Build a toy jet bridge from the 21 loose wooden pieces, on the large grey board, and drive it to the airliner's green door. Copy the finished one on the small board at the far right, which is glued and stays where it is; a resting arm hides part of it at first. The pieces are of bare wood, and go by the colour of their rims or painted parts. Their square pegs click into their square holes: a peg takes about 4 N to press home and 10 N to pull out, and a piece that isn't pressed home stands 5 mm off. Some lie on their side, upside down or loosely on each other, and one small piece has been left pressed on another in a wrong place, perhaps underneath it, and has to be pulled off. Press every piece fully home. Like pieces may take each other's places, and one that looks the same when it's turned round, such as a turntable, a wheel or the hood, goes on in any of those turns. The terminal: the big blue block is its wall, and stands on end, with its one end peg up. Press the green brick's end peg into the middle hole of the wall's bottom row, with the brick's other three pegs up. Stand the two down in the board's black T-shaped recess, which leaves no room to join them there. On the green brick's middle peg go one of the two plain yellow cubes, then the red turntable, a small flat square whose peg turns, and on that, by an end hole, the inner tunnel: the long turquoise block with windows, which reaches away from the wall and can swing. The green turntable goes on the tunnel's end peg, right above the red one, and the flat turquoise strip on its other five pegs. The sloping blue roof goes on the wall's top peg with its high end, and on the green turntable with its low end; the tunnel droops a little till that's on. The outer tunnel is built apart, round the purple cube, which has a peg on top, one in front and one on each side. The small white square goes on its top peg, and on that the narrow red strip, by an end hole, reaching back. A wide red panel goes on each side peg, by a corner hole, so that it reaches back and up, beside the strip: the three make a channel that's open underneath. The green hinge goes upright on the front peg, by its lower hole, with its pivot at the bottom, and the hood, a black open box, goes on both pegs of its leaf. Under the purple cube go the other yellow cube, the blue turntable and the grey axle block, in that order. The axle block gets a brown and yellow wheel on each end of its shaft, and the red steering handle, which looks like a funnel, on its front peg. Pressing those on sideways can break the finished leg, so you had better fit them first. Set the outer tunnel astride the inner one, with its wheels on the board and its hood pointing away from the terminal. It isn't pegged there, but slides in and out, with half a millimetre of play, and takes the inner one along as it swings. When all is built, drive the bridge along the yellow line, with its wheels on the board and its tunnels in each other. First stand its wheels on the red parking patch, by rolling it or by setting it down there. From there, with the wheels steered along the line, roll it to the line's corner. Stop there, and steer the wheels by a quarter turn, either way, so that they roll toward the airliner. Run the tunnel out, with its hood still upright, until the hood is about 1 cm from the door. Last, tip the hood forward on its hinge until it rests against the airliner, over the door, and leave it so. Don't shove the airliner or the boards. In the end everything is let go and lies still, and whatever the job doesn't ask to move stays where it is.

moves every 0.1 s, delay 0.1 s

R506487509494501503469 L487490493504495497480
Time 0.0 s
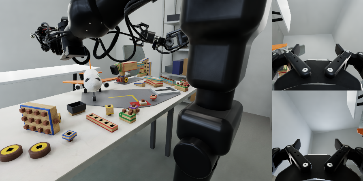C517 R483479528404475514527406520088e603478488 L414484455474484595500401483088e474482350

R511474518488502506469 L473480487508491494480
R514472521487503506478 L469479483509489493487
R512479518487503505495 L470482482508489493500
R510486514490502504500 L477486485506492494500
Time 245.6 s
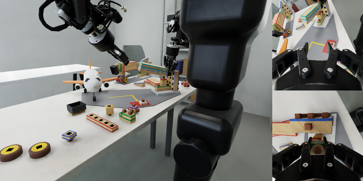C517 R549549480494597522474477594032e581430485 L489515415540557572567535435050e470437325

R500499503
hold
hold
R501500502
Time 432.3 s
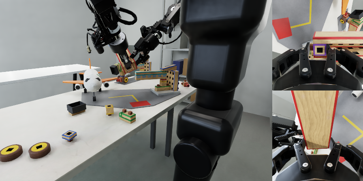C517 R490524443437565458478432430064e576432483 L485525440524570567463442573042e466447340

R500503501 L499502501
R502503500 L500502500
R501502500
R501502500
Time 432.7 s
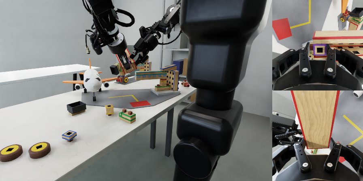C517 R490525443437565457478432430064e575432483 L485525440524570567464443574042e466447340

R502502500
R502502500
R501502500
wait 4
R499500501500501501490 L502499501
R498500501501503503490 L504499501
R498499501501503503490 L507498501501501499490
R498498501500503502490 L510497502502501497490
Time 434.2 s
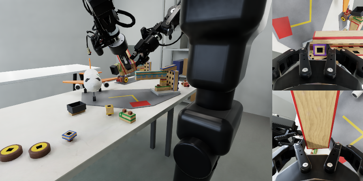C517 R490525443435564458478432430064e575433483 L487526440526570567464442573042e466447341

R496497502502499499490 L505496502499503502490
R497497502503502500490 L505497501499501501490
R497497502502503501490 L507497501499499500490
R498498501 L507498501500500498490
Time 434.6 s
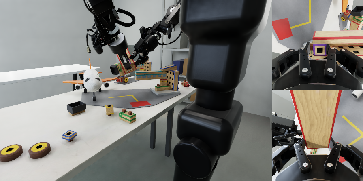C517 R490525443436565460477434429064e575432482 L486525440524571566465443574042e466447341

R497498502499500502490 L506497502502502498490
R497498502 L506498502502502498490
R497497502 L506497501
R497497502 L506497501
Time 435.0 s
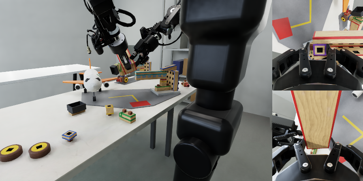C517 R490525443435564459477433429064e575433483 L486526441524571566465443574042e466447341

R497497502 L506497501
R497497502 L506497501
R497497502 L506497501
R497497502 L506497501
R497497502 L506497501
R497497502 L506497501
R497497502 L506497501
R497497502 L506497501
R497497502 L506497501
R497497502 L506497501
R498497501 L503498501
R499498501 L500499500501500500490
R499499500 L498499499
R500499499499500500490 L496500498500498501490
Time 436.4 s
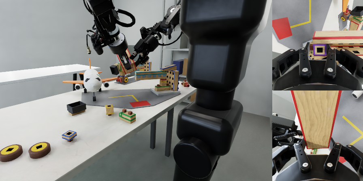C517 R489525443435564460478433429064e575433483 L486525441525570567465442574042e466447341

L495501499
L495501499
L495500499
L495500499
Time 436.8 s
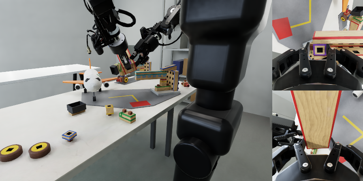C517 R489525443435564459478432430064e575433483 L486525441524570567464442573042e466447340

L495500499
L495501500
L495501500
L496500500
L496501499
L496501499
L497501500
L497501499
L497501499
L497501499
L497501500
L497501500
L497501499
L497501499
L498501500
L498501500
L500500500
R500500500 L502500500500500499490
R500500500500500500520
R500500500500500500520
R509489506501500500518
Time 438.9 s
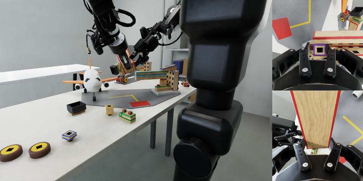C517 R490524443435564459477432430080e578431483 L485525440523570567464442573042e466447340

R518479511501500500505 L505499501
R513482510 L504499501
R505478504502500501500 L503499501
R503469499503499500500 L502499501
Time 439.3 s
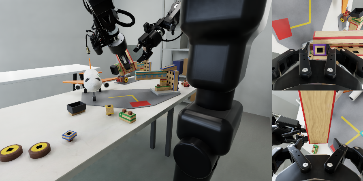C517 R495518446435564460477433430082e583426483 L486525440524570567464442573042e466447340

R501464500503499501500
R501463499506499503500 L505498502503497496490
R502463498509499504500 L508497503506493492490
R500470497507499504500 L507499500505493492490
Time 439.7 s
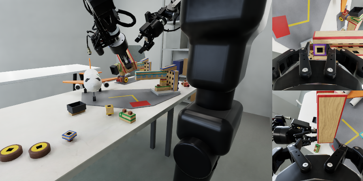C517 R496504446434566464478438425082e588418481 L488524442525565571457441569042e466449339

R500490497509500506500 L505500499504491492490
R501508497513501507500 L505497501506489490490
R503525495510500504500 L506498499506489489490
R502532495505499502500 L503499498504490491490
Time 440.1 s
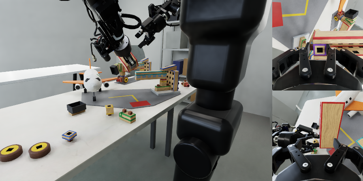C517 R494503446427564475483447417082e589416480 L490523442523556580441443557042e466453336

R503533497503500501500e483521507 L502499498503492494490
R502524496e488517506 L501499499502495496490
R500518495 L500500499501498498490
R496514496
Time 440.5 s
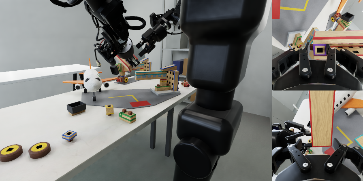C517 R495514446427564477483449416082e583422482 L491523441520553583433446551042e466455335

R496513497
R497510497501499501500
R497508497
R498508497
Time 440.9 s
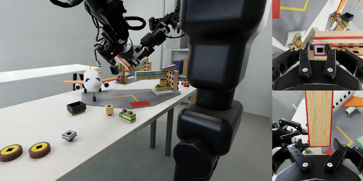C517 R494518445426564477483449415082e580425482 L490523441520552583433446551042e466456335

R498508498
R498508498
R498507498
R499504498
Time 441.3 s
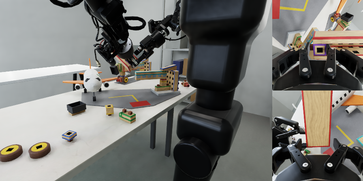C517 R493520445426564477483449415082e578427482 L490523441520552583433446550042e466456334

R499502499
hold
hold
hold
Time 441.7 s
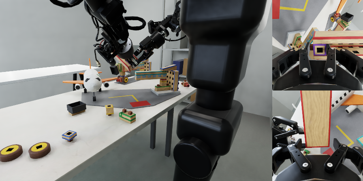C517 R493521445426564477483450415082e577428482 L490523441520552583433445550042e466456334

hold
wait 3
R494505497
R489510496501501501500
R490509495
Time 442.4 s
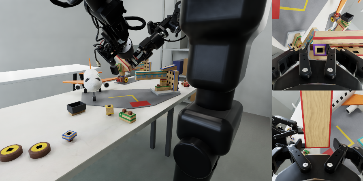C517 R490523444426563478483450415082e575429481 L490523441520552583433445550042e466456334

R492508495
R492506497
R493505497
R494504497
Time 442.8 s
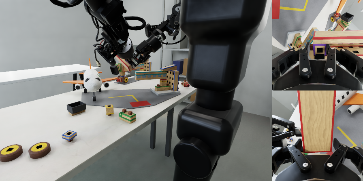C517 R487526443426563478483451415082e571432480 L490523441520552583433445550042e466456334

R496503498
R496503498
R494504498
R494504498
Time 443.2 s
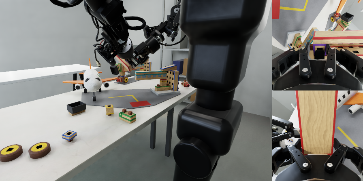C517 R485527443426563478483451415082e570434479 L490523441520552583433445550042e466456334

R497502499499499500460
R499500499499499500460
R499499500500500500460
R499499500500501500460
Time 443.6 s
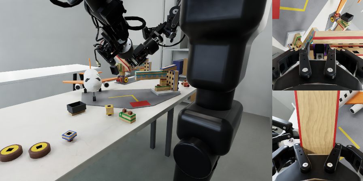C517 R485528442426563477484450415065e569434479 L490523441520552583433445550042e466456334

R500499500500501500460
R500499501500501500460
hold
hold
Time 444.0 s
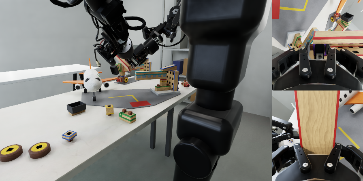C517 R485528442426563477484450415065e569434479 L490523441520552583433445550042e466455334

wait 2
L501500500500499500514
L501500500500499500512
L498493487499501500510
L495488473498503500500
L491487473
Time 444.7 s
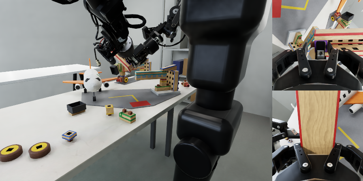C517 R485528442426563478483450415064e569434479 L490519436522553582434446552052e468452329

L492491471498506502505
L495493466497513503505
L490495473497510504500
L493500476496510504500
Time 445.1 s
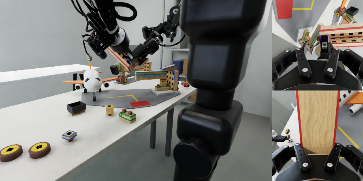C517 R485528442426563478483450415064e569434479 L489517426531556577443446562056e470446321

L501504473495515504500
L502510473494516506500
L504514476494516506500
L506517478494516506500
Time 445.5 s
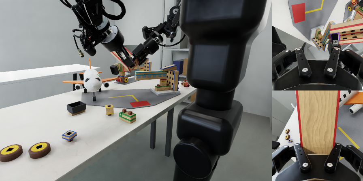C517 R485528442426563477483450415064e569434479 L491520415544563564463448577056e471444319

L507519480494516506500
L507521481493516506500
L505522482493516507500
L502521482493516508500
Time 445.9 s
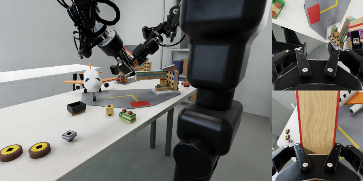C517 R485528442426563477483450415064e569434479 L494529406551574544491454588056e469444323

L501521482493516507500
L498521482492516508500e495492524
L495521482492515508500e495489527
L492518485492516509500
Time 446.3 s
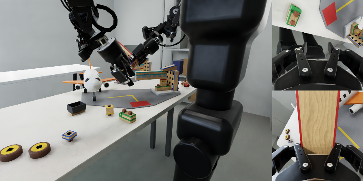C517 R485528442426563477483450415064e569434479 L494537399550583526513463592056e468443330

L491519487492515509500
L491520490492515510500
L490521491492514510500e499494536
L491521496492514510500e501493543
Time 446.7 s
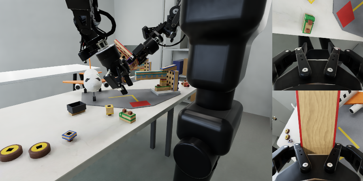C517 R485528442426563477483450415064e569434479 L490545394542591507536477590056e467442341

L489521500491515511500
L491521506491514510500
L493520507492512509500
L496515506495509507500e510499539
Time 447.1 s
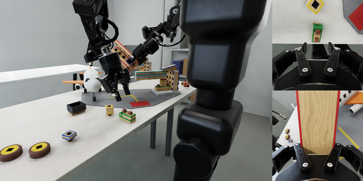C517 R485528442426563477483450415064e569434479 L486553395528595489555494583056e468442356

L498513504496506505500e511496534
L497511505497504504500
L499510505498503503500
L499509503498502502500
